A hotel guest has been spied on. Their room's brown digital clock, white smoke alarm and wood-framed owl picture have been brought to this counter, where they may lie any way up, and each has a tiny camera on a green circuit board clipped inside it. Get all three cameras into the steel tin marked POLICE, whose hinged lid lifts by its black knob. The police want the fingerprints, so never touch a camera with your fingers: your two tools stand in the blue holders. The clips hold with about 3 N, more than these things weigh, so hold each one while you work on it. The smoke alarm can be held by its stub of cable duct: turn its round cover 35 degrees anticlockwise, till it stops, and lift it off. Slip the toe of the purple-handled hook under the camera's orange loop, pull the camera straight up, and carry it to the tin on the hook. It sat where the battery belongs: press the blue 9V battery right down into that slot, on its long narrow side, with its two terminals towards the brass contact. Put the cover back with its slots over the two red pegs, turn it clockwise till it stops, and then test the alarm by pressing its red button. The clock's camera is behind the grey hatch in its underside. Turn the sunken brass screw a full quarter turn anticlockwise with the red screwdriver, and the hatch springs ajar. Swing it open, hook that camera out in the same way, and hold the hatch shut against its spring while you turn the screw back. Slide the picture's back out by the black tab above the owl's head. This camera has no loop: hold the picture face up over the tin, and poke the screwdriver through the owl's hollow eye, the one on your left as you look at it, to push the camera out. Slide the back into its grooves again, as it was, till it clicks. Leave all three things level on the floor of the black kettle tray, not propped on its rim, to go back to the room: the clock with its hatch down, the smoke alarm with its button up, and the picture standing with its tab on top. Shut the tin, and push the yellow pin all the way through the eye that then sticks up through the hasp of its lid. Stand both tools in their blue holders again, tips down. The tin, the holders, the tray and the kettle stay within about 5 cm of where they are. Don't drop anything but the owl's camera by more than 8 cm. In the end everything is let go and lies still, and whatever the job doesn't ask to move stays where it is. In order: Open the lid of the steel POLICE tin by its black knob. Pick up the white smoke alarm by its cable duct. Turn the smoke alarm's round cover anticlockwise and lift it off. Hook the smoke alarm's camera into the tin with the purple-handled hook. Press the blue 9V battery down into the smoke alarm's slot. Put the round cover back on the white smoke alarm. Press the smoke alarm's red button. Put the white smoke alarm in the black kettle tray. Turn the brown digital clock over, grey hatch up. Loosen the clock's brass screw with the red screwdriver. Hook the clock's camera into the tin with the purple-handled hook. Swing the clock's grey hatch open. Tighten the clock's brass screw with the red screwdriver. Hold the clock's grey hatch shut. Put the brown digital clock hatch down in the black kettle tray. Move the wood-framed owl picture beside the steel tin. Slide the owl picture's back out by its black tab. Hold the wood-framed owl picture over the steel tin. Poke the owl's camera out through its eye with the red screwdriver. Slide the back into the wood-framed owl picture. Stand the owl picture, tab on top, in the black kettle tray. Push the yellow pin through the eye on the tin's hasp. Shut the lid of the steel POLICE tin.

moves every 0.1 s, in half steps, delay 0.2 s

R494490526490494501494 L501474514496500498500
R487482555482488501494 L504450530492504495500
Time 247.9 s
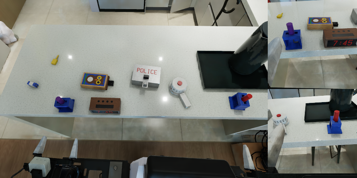C565 R602630261506502600600505494099 L440636269510510599599503490098

R489490549480488501500 L504456526490504497500
R485500551480488499492 L512464533490508497491
R476498560482484499492 L511458545490502497491
R478504567480486499500 L515456551488504497495
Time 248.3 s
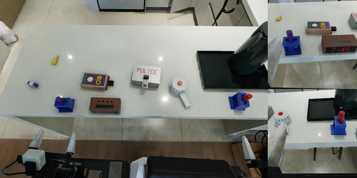C565 R600628270499512599600505501090 L440627274510514599599500490095

R474514566480488499493 L514462557490500497494
R476520568480492497494 L522466563490502499495
R462524564480484497500 L534472562488508499500
R466530560482488497494 L542478562490510499495
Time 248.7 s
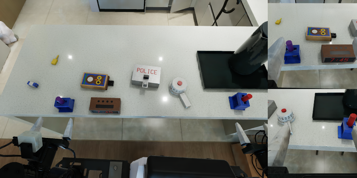C565 R595630282491524597600504508081 L441619285509519598600498491085

R463534556484488497494 L536482564492504498495
R463538552484488497500 L538488564490504499500
R463544548484488497494 L542494564490504501495
R461546547486488495495 L546498563492504500500
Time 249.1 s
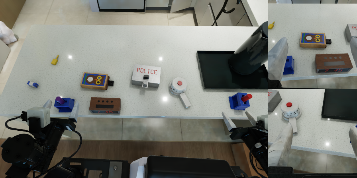C565 R590634292485534593599504514075 L447615295513523596599496488081

R461548543486490495500 L548504559492504500500
R458554537486490495495 L550510557492504500500
R458556533488490495495 L554512559492504500500
R460558529486490495500 L553516555492504500500
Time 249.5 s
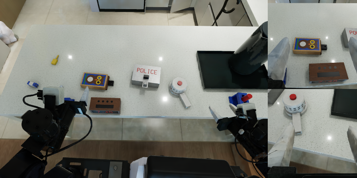C565 R583643301480542588598503520070 L455614307513527595599495488077

R459562523486490495495 L557520553494504500493
R459562523488490495495 L559524548494504502493
R461562518488490495500 L559528546494504502500
R463566512490490495495 L561530542494504502500
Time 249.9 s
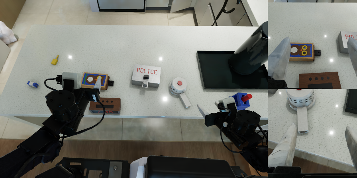C565 R576653306476550583596502526064 L464616317514530594599495487072

R463566510490490495495 L563534540494502502500
R464570504488490493500 L562536538494504502500
R478542501492494495500 L562540534494504502493
R490514503 L562542530494502500493
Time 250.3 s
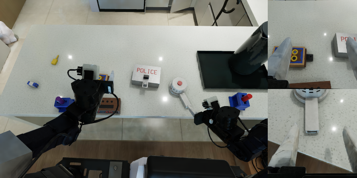C565 R568667308473558577594500533058 L476621326515534593599496486070

R496498502 L564544526494504502500
L564548524496504502500
L563550522496504502500
L561552518494504502500
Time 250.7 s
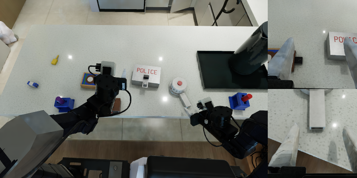C565 R567669309473559576594500534058 L485628332514536592599496486064

L561552514496504502494
L561554512498502502494
L559556508496502504500
L558560504496504504500
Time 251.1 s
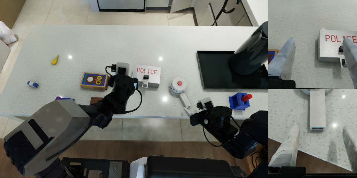C565 R567669309473559576594500534058 L496636336515537592599497485060

L558556502
L552556501496504502500
L536540500
L528530498498502502494
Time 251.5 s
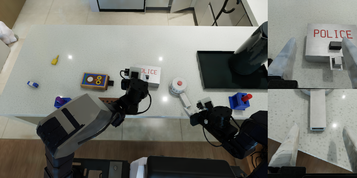C565 R567669309473559576594500534058 L507648337515539591599499484058

L526526496500502500494
L528530494
L524530495
L520524497
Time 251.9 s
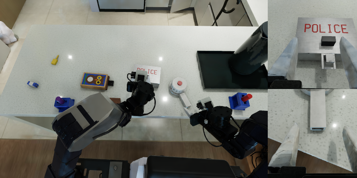C565 R567669309473559576594500534058 L511652337515539591599499484053

L518518497498502502500
L514516497
L514514497
L514516497
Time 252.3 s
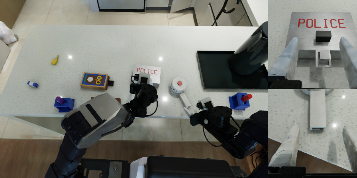C565 R567669309473559576594500534058 L513655337515539591599500483053

L514516495
L510510495
L508506498
L506504498
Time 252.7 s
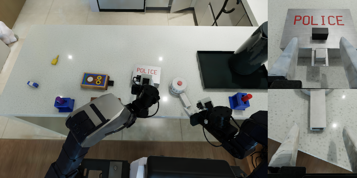C565 R567669309473559576594500534058 L515657337515540590599501483053

L504504498
L504504498
L504504498
L504504498
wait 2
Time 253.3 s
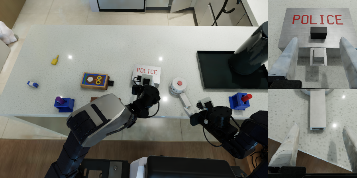C565 R567669309473559576594500534058 L515658337515540590599500483053

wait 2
L501504514
L502510526
L498512532
L492512529
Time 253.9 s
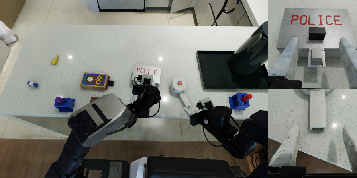C565 R567669309473559576594500534058 L516658337516539591599500483053

L493508522
L497506518
L497508518
L495508520
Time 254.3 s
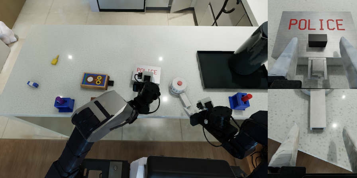C565 R567669309473559576594500534058 L517660342516539591599500483053

L495508520
L495506516
L495504510500498500460
L494502506500498500460
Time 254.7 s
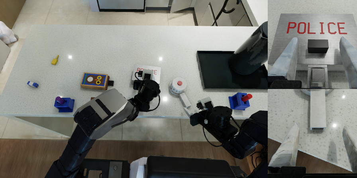C565 R567669309473559576594500534058 L517661344516539591599500483053

L494500504500498502462
L496500504500500500475
L496500504500500500475
L496500504500500500475
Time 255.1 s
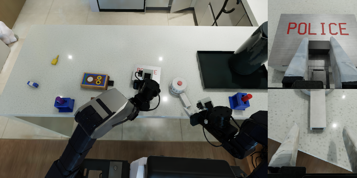C565 R567669309473559576594500534058 L517661345515540591599500483026

L496502504
L496500502
L496500502
L496502502
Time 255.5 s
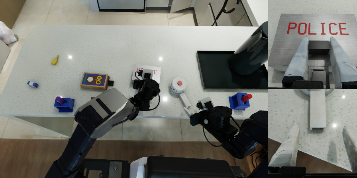C565 R567669309473559576594500534058 L517661345516540591599500483026

hold
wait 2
L498494502486498503490
L500484504472498506490
L498478506464500506490
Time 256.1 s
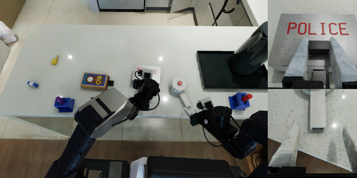C565 R567669309473559576594500534058 L517661345516541590599500483026

L498476508466500506490
L501476510466500506490
L501476510466500506490
L501480510466500506490
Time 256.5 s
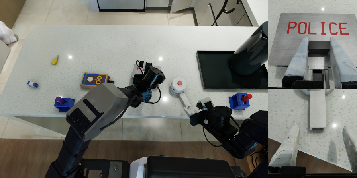C565 R567669309473559576594500534058 L517658347514561578599500483026

L503480512466500506490
L502488508480498505523
L500494504494498502523
L504498500502500500519
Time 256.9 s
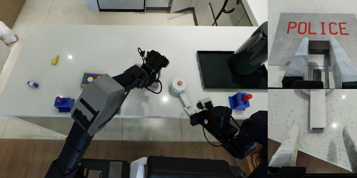C565 R567669309473559576594500534058 L517654349511578561599499483028

L506498496
L508496494
L508496494
L506496496
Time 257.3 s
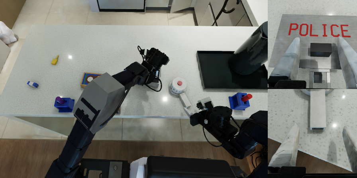C565 R567669309473559576594500534058 L517654350510578561599500484047

L503480476506502498500
L501464456512502497500
L501468448524502497500
L501482454532502494500
L495506458532504496500
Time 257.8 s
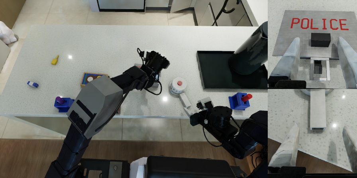C565 R567669309473559576594500534058 L517649345511571569599499485047

L494518464532502496500
L497530476534502494500
L501538486534502496500
L500544494530500496500
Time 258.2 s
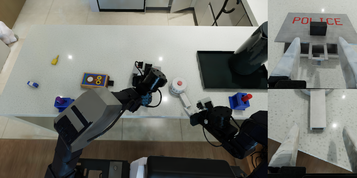C565 R567669309473559576594500534058 L516650339515551585599499483047

L502548498524502499500
L503532516512502499500
L502518532
L502488536502498500500
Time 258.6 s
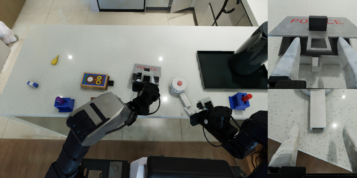C565 R567669309473559576594500534058 L516656339516536592599500483047

L500468534
L504454536506500498500
L505440544508500496500
L505440552510498495500
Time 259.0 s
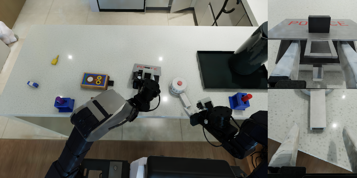C565 R567669309473559576594500534058 L517655345515536592599502483047

L505446556510498495500
L505462556508498496500
L505476550
L503488542
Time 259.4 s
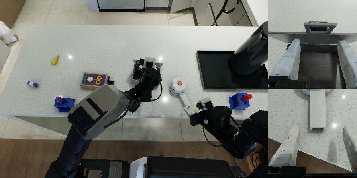C565 R567669309473559576594500534058 L518645354515531594599500484047

L502492526
L501496522504500500500
L501498522
L501500524
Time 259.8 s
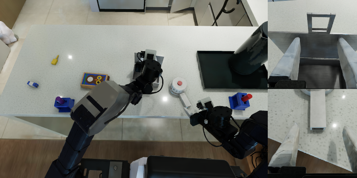C565 R567669309473559576594500534058 L519644359515530594599501484047

L499500522
L499500520
L499500520
L499500520502500498500
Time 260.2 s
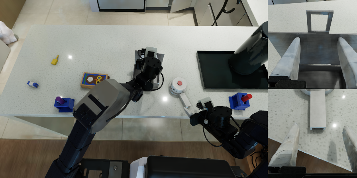C565 R567669309473559576594500534058 L520643363515529594599501484047

L499500514
L498500508
L498500506
L496500504
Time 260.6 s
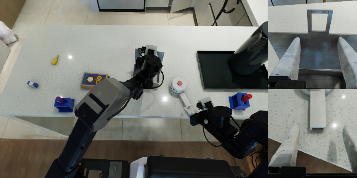C565 R567669309473559576594500534058 L520644365516529594599500484047

L496502504
L496502504
L496502504
hold
hold
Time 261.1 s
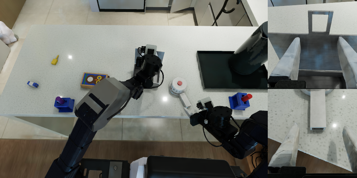C565 R567669309473559576594500534058 L520643365516529594599500484047

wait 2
R495510514 L499496486
R492518527 L498494474
R494522528500502500500 L502492468
R497514518 L505488476
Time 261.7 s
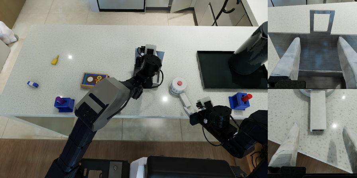C565 R566670311473559576594500534058 L519644364515529594599500484047

R499512514 L507488476
R499510514 L503490476
R501510512 L505490476
R501510512 L505490478
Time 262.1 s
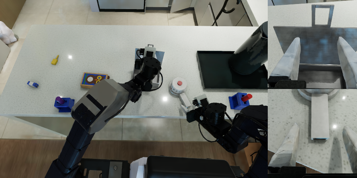C565 R565673314473559576594500534058 L518643361515529594599500484047

R501510512 L503490478
R501510512 L503490478
R501508512 L505490478
R502504508500502500460 L505492484
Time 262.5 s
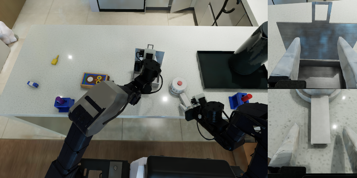C565 R564674316473559576594500534058 L518642358515529594599500484047

R504504504500502500460 L505494490
R504502502498502500460 L506496494
R504504500498500500475 L506496494
R504504502500500500475 L504496494
